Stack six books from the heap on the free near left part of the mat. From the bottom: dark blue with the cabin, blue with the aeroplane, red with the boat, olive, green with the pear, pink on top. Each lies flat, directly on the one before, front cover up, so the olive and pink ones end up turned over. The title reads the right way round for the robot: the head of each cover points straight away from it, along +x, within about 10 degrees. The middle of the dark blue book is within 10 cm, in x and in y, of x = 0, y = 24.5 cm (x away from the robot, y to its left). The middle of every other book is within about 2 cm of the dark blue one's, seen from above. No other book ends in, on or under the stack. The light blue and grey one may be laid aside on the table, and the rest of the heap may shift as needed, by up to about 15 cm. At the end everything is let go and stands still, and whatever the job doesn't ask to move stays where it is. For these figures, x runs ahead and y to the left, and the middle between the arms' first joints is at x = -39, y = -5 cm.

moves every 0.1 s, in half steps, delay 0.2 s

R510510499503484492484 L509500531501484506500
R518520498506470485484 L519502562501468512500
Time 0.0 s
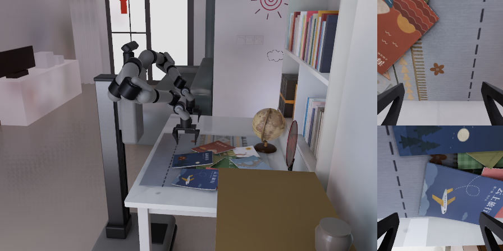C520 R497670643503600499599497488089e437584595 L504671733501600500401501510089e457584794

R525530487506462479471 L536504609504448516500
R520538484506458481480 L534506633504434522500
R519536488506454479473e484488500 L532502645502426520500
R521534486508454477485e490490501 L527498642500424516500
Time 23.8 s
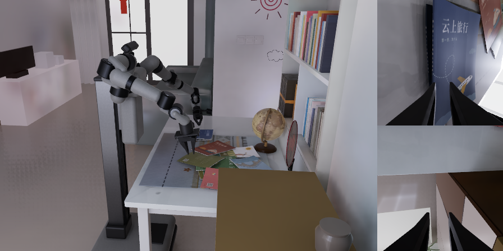C520 R502651572517598498598483489021e415564598 L519699800510560421492421439017e469612787

L501440532
L504472516
L496498502
L494504499
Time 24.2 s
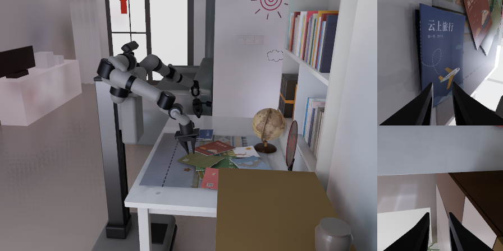C520 R502651572517598498598483489021e415564598 L519687806511562422493422438022e467605791

L494504499
L494504501
L496504500
hold
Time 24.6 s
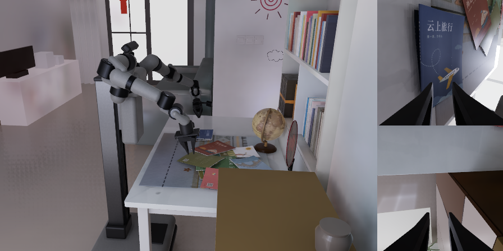C520 R502651572517598498598483489021e415564598 L519688805510561421493422438022e467605791

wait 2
R517510524507504505507
R533520547511508509507
R557536584520510516514
R570548605524514522511
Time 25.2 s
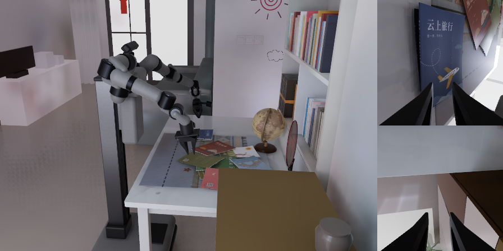C520 R505652575515599501598485485027e420566598 L519688805510561421493422438022e467605791

R573552617527516523512
R569552621527516523507
R565548622524516522500
R564546624524518522500
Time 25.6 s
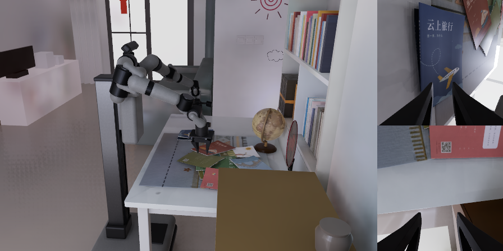C520 R517659593504599514596500474040e433572597 L519688805510561421493422438022e467605791

R560544630526520521500
R558544629526522519500
R550544631524522520500
R547542634524522522500
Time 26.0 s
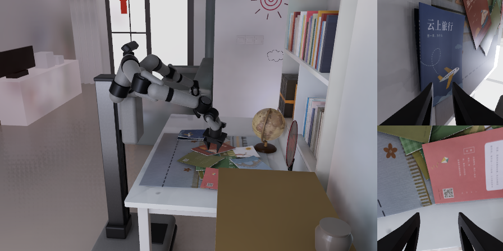C520 R531667616494595530590518461042e451582602 L519688805510561421493422438022e467605791

R545538638524524522500
R541538640524524520500
R535540643524526520500
R533542641522528520500
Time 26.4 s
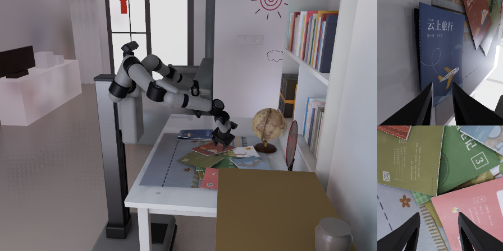C520 R541673641489588547578537450042e466593612 L519688805510561421493422438022e467605791

R525546640520528522500
R517548643518526522500
R500564635514522523500
R485576626511518523500
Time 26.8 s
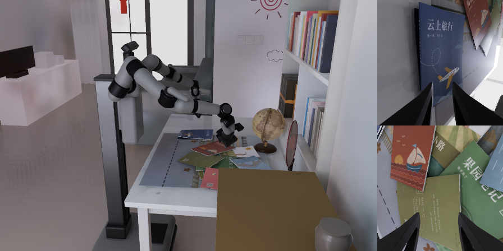C520 R548682670489577562559556441042e478605629 L519688805510561421493422438022e467605791

R476576593504510520500
R475566565500504516500
R486534534501502508500e503522532
R494510517e498516502
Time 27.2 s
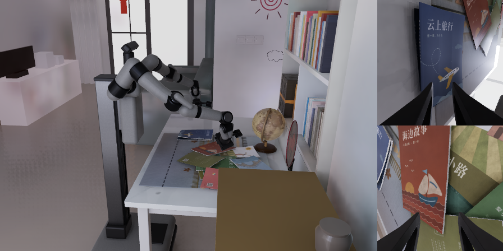C520 R545696689484573566545565439042e482612643 L519688805510561421493422438022e467605791

hold
R497506494
R498506496
R496506496
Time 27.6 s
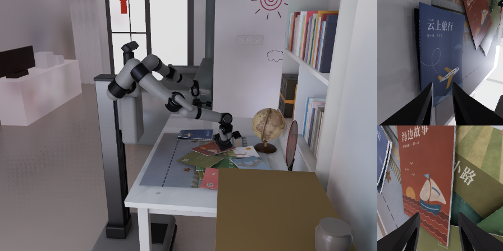C520 R545696691484572567545566440042e483614646 L519688805510561421493422438022e467605791

hold
hold
hold
hold
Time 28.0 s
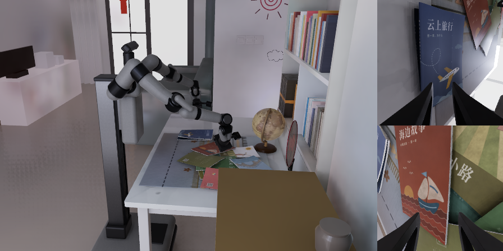C520 R545697691484572567544566439042e483615646 L519688805510561421493422438022e467605791

hold
R488514505
R475530509500502500500
R473538509
R479536506
R489526509
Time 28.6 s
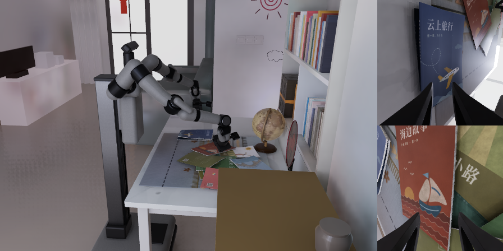C520 R543699693485572568544566440042e481617644 L519688805510561421493422438022e467605791

R492522515
R492516517
R488514521
R486508520
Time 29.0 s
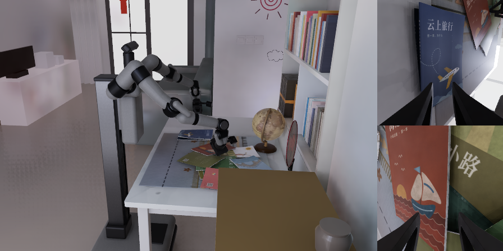C520 R540704693485572567543566438042e480621643 L519688805510561421493422438022e467605791

R486502520
R493500509498500498460
R496504500498500500460
R498504498500500500471
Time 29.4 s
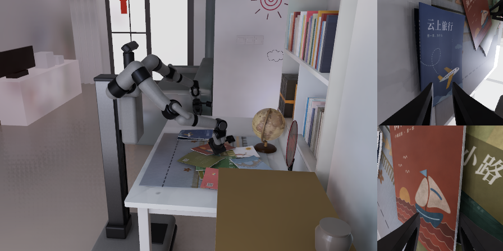C520 R538705698485572567544566439029e479623643 L519688805510561421493422438022e467605791

R500502500500500500490
R500502500500500500492
R500502498500500500492
R500502498500500500492
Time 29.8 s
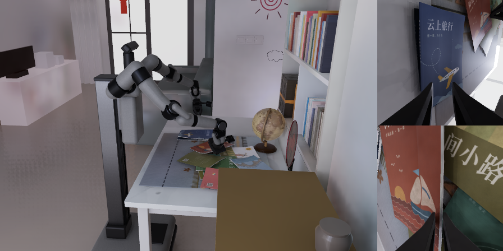C520 R537705698485572567544566439008e479623642 L519688805510561421493422438022e467605791

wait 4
R500480500
R500460500
R498432504
R499410510
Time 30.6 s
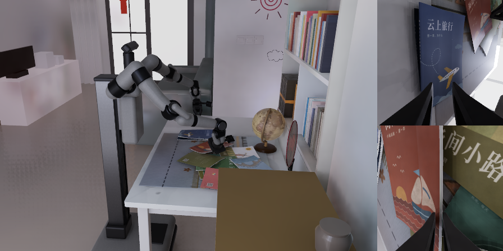C520 R536703698484572568542567439008e478623640 L519688805510561421493422438022e467605791

R498400514
R496400515
R497388510
R495378513
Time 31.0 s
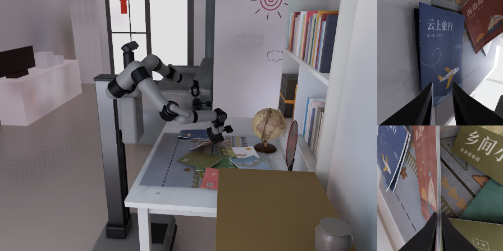C520 R534685701484573567543566438005e477622635 L519688805510561421493422438022e467605791

R487382528506500501496e509466489
R479394545511500507496e515442488
R469414568517500510496
R472428579523504512496
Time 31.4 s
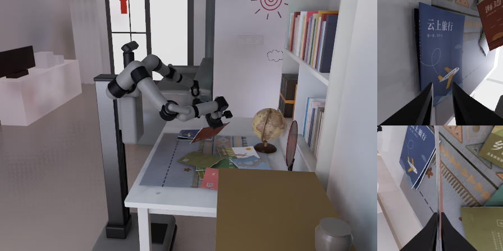C520 R529664707480569569540570441004e477619632 L519688805510561421493422438022e467605791

R457464601526508515496e504468504
R448486616526514517496e501482506
R458494619525520509496
R473498620523524504496
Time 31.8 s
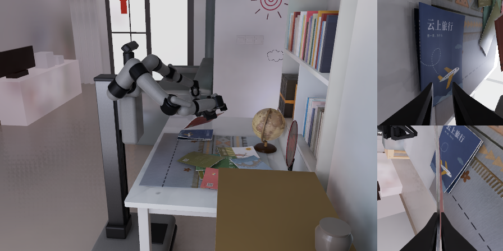C520 R523658722478557579530581450004e478614633 L519688805510561421493422438022e467605791

R466516616516526502496e496526523
R458522613514526502496e497522526
R468510596512528499496
R481496588514532497496
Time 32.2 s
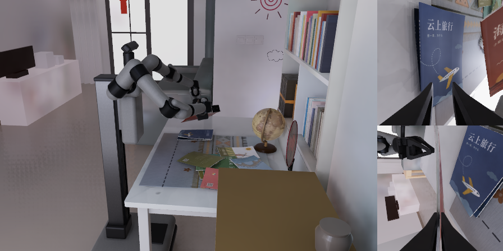C520 R514665747494547588517587454004e476620637 L519688805510561421493422438022e467605791

R470510578510530499496
R461518571508530499496e489534531
R464514558508534499496e491524529
R469502550506534497496
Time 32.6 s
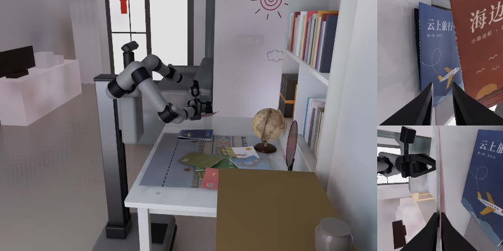C520 R511669761516542589506590456004e474628642 L519688805510561421493422438022e467605791

R472506535504534498496
R462522522500534498496
R461540494496524498496e493506513
R475546473496514498496e498496496
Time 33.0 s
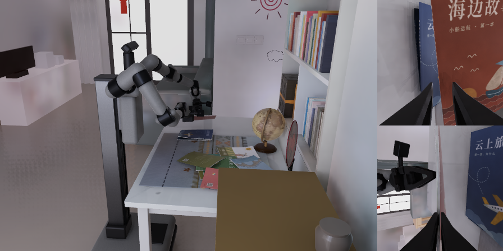C520 R506673767536541584498590456004e471633646 L519688805510561421493422438022e467605791

R502548460496508498496
R509556457494506499496
R504558465494502499496
R500550478496500500496e500498498
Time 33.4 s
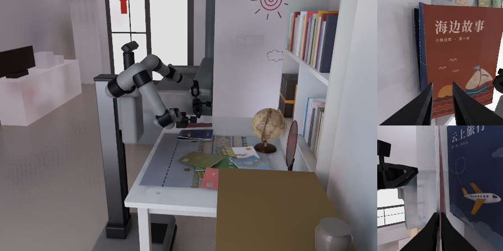C520 R501686760544546577494587452004e469635646 L519688805510561421493422438022e467605791

R501524492e504494502
R502500502
R505486508
R505486506
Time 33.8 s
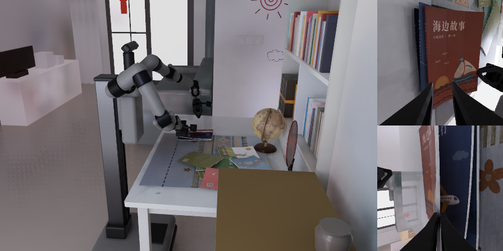C520 R499695756543549576494585448004e468635645 L519688805510561421493422438022e467605791

R505488506
R505488506
R505490506
R504490504
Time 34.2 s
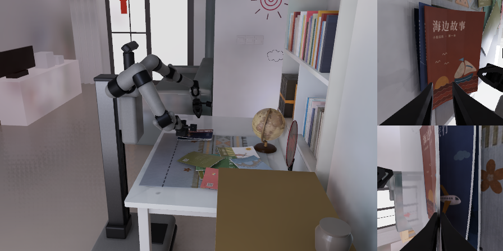C520 R499695757543549576494586449004e468635645 L519688805510561421493422438022e467605791

R502494502
R502498502
hold
hold
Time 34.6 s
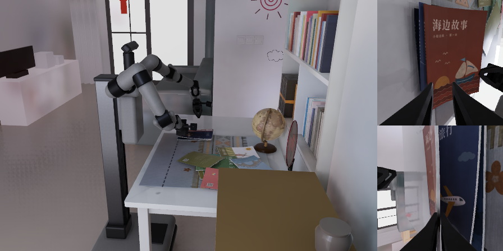C520 R500693757544548576494586450004e469635645 L519688805510561421493422438022e467605791

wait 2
R494512505500502500507
R489524511500504500500
R487536507500504500514
R488538499500500500505
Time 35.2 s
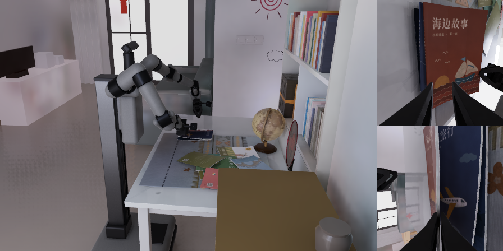C520 R501694758545547576493586450004e468635646 L519688805510561421493422438022e467605791

R491534487498498500506
R492528479
R488514465498498498505
R485506449
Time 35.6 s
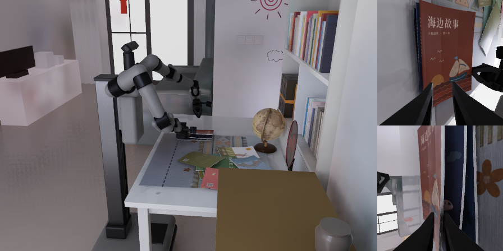C520 R500699758547546575492587451012e467638647 L519688805510561421493422438022e467605791

R484466441498498500505
R493434436
R495426436496498498505
R493436436
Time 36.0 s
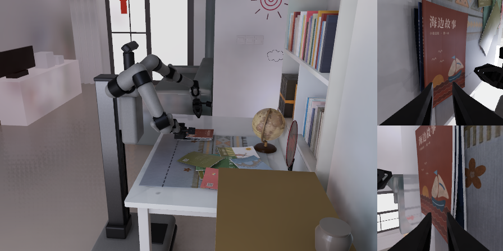C520 R498694750546545576493588452017e466635639 L519688805510561421493422438022e467605791

R493472456494500503500
R498498478
R497516488e504492500
R495512492
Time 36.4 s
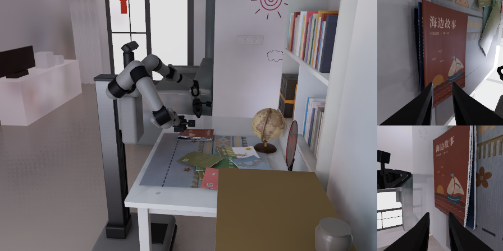C520 R497682742546545577495588452021e467626629 L519688805510561421493422438022e467605791

R497510492
R498504496
R496506496
R498504498
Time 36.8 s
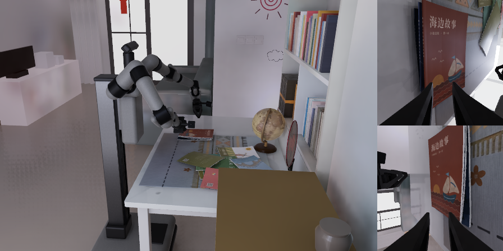C520 R497683741545547576493587451021e468625629 L519688805510561421493422438022e467605791

R498504498
R500504498
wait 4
R509492469495488488500 L498496482503516492500
R518484440489474477500 L498494464506532483500
R533474396482460462500 L502486441509552471511
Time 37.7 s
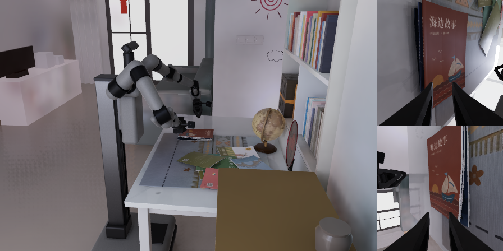C520 R497684740544547577496586450021e468620626 L517689803508561421491422439022e465603792

R537468373479452456500 L503476437510562465511
R535466357473452457500 L500478428510568463513
R533466356472454461500 L498484424512568461508
R527468356468456465500 L489488417511566457508
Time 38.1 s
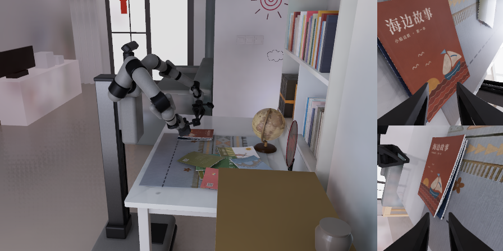C520 R502679721534546582531577444021e466603617 L517687791491564424456429445033e461597794

R525470355466460467500 L485490413509562453505
R520470353463462470500 L476496408506558447500
R515470356461464474500e435424477 L471498400504556445500
R513468356459466476500e434434481 L461500396500552444500
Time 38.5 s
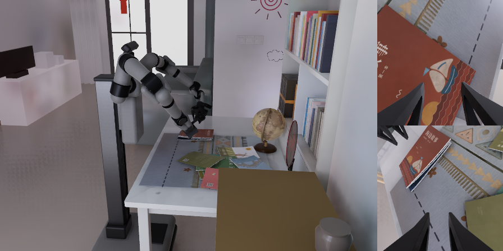C520 R506673694521558579565553445021e457580610 L514686772479574436417453472043e456590796

R511468354459470478500 L458498392496550440500
R509466354455470479500 L452496394491544439500
R507466354454472481500 L449494395488542441500
R503464357452474485500 L445492397484538441500
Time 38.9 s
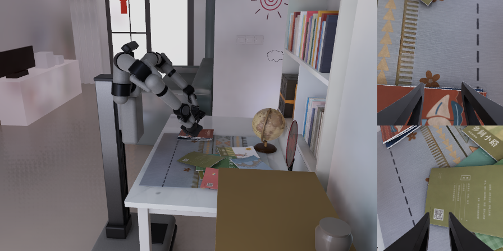C520 R507667666514575564584525453021e445567608 L505688749488580441401491508043e450585798

R501460355452474485500 L441496398480536444500
R499458355450476487500e435476493 L440500408480530448500
R497458358448476487500e434486489 L447502415481528452500
R493458362451480489500 L451504417479526454500
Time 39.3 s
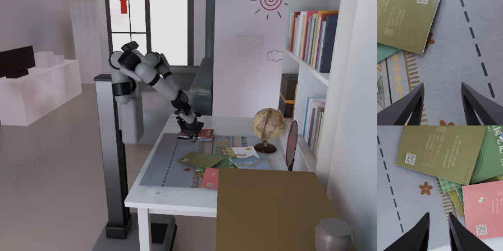C520 R507661637513592538594501467021e435557609 L495687729505575434412534532043e448586798

R486460367451480493500 L455508416477526454500
R490464392461484494500 L478526412479518454500
R497468418471488493500e463502492 L505542411481512454500
R498484462485494496500e474510487 L524544423484506465500
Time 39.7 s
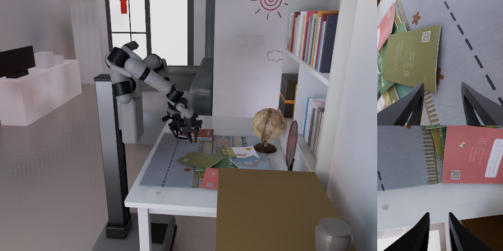C520 R506652607517599504598484485021e424554608 L486689712517560422439569540043e450596797

R495500488 L530544442489500475500e508594483
R492508501 L529522469494498485500e497556492
R494506501 L502508486
L492502497
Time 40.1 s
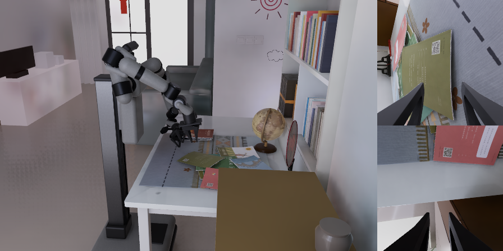C520 R506650602519598498597480489021e420555607 L491697701526551418454581536043e454610794

hold
hold
hold
hold
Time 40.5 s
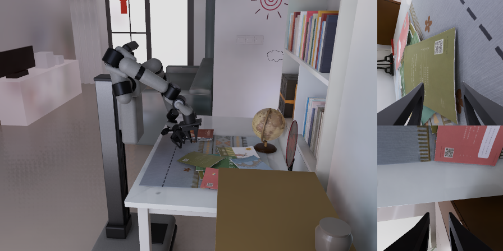C520 R506650602519598498598481489021e420555607 L491697700526550417455582535043e454614794

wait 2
L507514493
L517528488
L520528484500502500500
L522514478
L522510482e495530494
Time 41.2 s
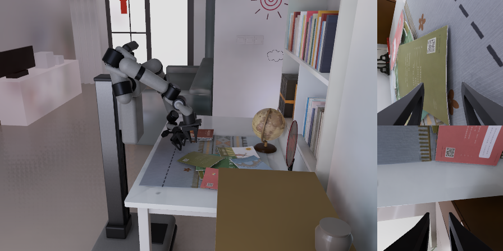C520 R506650602518598498598481489021e420555607 L491701699526550418454581535043e454616793

L519516486e491532495
L511520487
L512514481
L514514484
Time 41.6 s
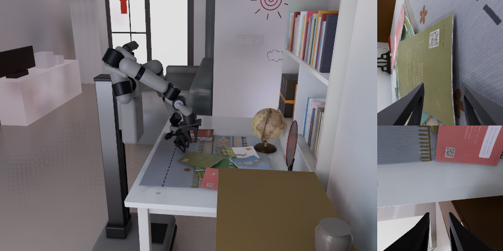C520 R506650602518598498598481489021e420555607 L496704697527549417455582535043e454621791

L523510488
L519506486e495522494
L519500486e494520497
L507504493502500500460
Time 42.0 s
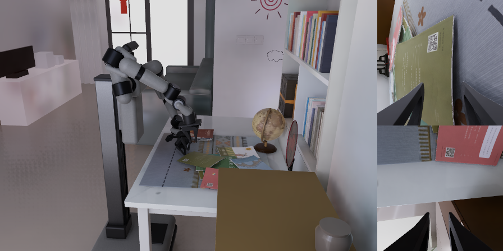C520 R506650602518598498598481489021e420555607 L499706694526549417455582535043e455625789

L501502494502502500460
L504500496502502500471
L506498497500500500492
L506498497500500498495
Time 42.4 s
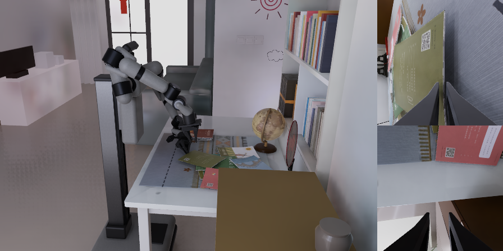C520 R506650602518598498598481489021e420555607 L499707693525550417454582535007e454627789

L508498497500500498495
L508496497500500498495
L504498498
hold
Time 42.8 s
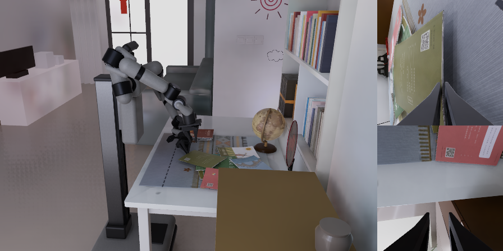C520 R506650602518598498598481489021e420555607 L499706693526550417455582535005e454627789

hold
hold
L502478498
L504456498
L511424491
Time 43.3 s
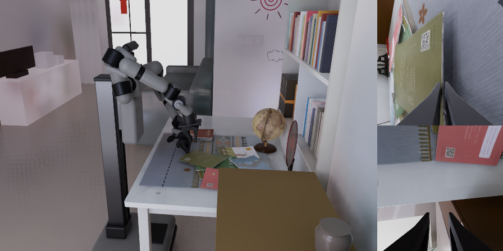C520 R506650602518598498598481489021e420555607 L499705692525550417455582535005e455625790

L522414496
L523406491504502498496
L525404489503504494496
L537390492509512475496
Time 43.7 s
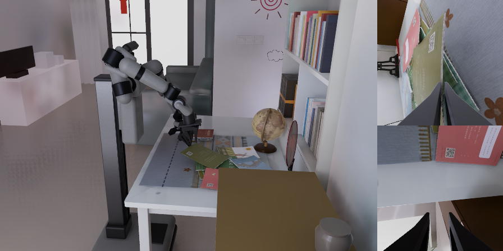C520 R506650602518598498598481489021e420555607 L503689689525549417456583536004e456617792

L546378495514522460497
L555376502525530447497
L559380510532534442497
L557404522542534441497
